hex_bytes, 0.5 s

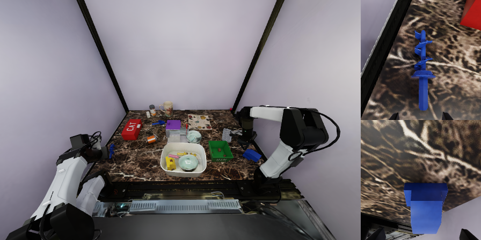R 437 560 395, 24 93 -28, 77 -1 64, 74. L -468 563 337, -21 81 55, 94 1 34, 42. Camera 643, 0 65 76, 100 0 0

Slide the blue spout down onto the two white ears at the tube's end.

82D81799D82C82D82534C8008008008008008008DD
